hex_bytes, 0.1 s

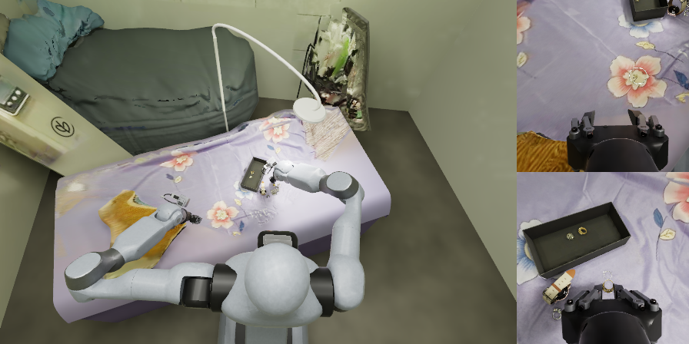R 96 1374 780, -10 91 41, 72 -22 66, 19. L -307 1323 522, 17 93 34, 89 0 -45, 61. Camera 1439, 0 86 51, 100 -1 0

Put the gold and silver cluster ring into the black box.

8807BF7928288187D1D018008008008008008004EC
